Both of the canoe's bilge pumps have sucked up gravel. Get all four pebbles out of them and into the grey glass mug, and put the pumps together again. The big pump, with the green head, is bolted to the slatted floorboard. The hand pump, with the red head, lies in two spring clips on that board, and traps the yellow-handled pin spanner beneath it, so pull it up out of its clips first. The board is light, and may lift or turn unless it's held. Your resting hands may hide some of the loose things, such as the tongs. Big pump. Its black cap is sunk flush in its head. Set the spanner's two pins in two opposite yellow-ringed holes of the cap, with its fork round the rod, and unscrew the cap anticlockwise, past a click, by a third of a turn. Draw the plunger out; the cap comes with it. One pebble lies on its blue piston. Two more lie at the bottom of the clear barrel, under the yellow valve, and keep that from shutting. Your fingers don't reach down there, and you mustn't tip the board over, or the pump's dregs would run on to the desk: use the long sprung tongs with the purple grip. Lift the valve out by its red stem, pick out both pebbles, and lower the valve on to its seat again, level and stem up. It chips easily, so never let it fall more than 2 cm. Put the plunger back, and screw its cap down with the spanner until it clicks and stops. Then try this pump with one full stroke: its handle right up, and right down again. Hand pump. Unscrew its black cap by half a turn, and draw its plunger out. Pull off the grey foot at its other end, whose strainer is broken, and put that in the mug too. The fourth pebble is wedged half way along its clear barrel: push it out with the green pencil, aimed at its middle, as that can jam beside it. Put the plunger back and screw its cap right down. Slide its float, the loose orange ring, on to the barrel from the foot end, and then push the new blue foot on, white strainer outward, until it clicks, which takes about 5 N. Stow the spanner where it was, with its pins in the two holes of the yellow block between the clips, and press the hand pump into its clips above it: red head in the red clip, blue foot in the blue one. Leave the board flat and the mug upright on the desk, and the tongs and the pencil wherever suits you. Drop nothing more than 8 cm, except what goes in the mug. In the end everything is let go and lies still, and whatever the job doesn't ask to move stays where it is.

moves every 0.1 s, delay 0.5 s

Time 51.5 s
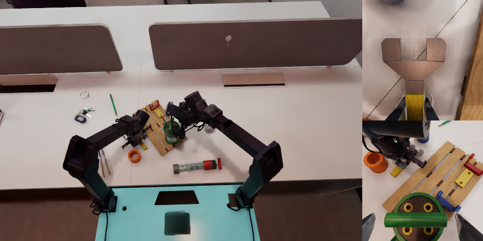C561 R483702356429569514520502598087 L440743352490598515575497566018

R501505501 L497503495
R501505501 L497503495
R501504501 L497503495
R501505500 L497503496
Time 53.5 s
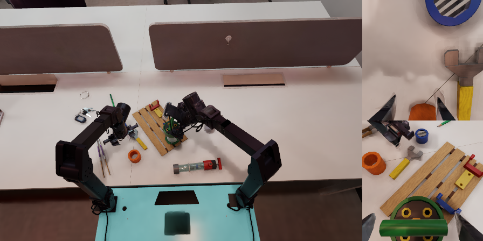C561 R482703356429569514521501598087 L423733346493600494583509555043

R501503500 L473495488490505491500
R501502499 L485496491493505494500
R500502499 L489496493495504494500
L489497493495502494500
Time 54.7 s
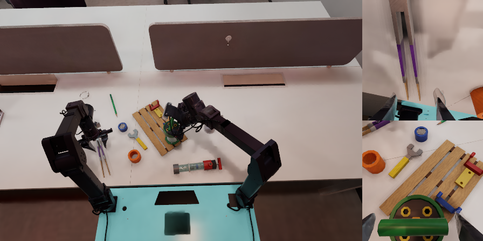C561 R482704356430570514522502598088 L398730335512593466591503541043

L500498498
L502498499
L502498499
L502498499
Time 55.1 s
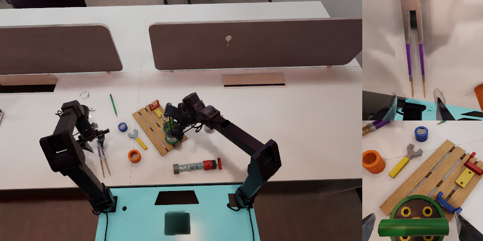C561 R482704356430570514522502598088 L396730334515592464591501541043

L502498499
L502498499
hold
hold
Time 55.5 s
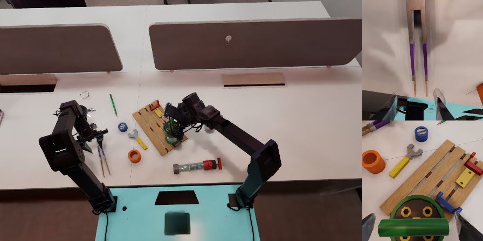C561 R482704356430570514522502598088 L395730334516592463592500540043

hold
hold
hold
R500499500500500501460 L501515499
R500499500500500501460 L501530499
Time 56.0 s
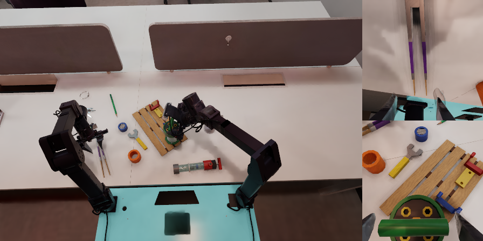C561 R482704356430570514522502598088 L395729333517591463592499540043

R500499500500500501460 L501540500
R500499500500500501460 L500527503
R501490500500500501460 L499519503
R501482500500500501460 L499516503
R501475500 L499513501
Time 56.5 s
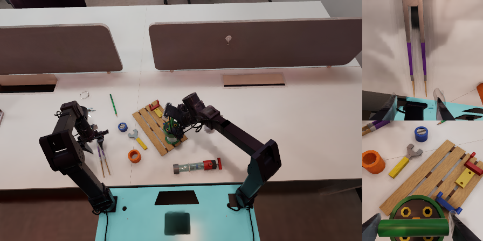C561 R482704356430570514522502598066 L396734332518591461592499540043

R500473499 L499506501
R500473499 L499503501
R500473499 L499503501
R500473499 L499503501
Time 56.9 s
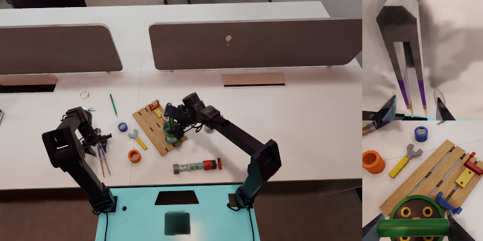C561 R482703356430570514522502598066 L396742333517591462592499540043

R500474499 L499503501
R500473498 L499503501
R500471498 L500503501
R514480503 L500503501
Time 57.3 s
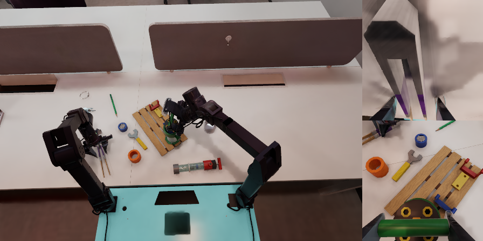C561 R482695356430570515522502597066 L396743333517591462592499540043

R528490509 L499503501
R532496510 L499503501
R531496509 L499503501
R530496507502496502490 L499503501
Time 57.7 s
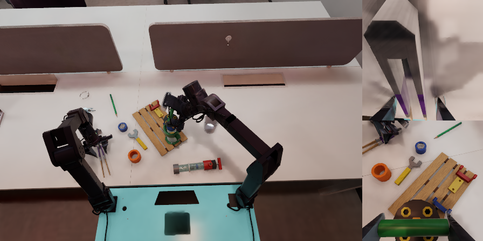C561 R482685357430569515522502597066 L396743333517591462592499540043

R532499508501496502490 L500503501
R520499504501497501490 L500503501
R519501504501497502490 L499503501
R524503506500497502490 L499503501
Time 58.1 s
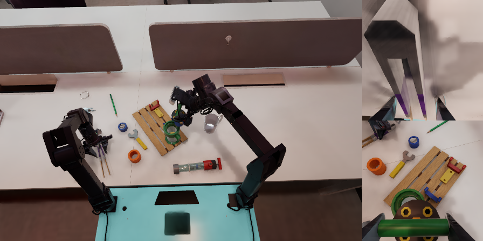C561 R492684361431571516525503597066 L396743333517591462592499540043

R534504511 L499503501
R521501506500497502490 L499503501
R518500505501496503490 L499503501
R522499506501496504490 L499503501
